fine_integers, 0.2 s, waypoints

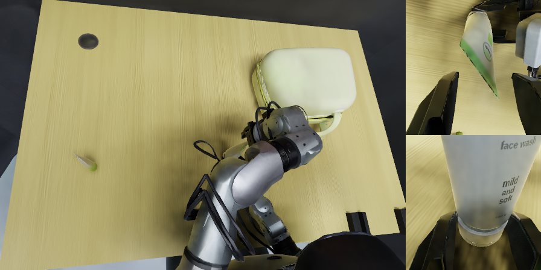R 289 -17 16, 87 37 -32, 39 -92 0, 37. L 288 -14 165, -3 7 -100, -98 -22 2, 43. Camera 146 206 715, 28 -19 -94, -1 -98 19
28857,-1697,1568,-23318,-4678,-16763,3726,28806,-1425,16459,-24215,19415,1108,4298

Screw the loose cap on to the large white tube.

28829,-1661,1524,-23346,-4508,-16807,3052,29152,-1320,15853,-24205,19204,836,4162
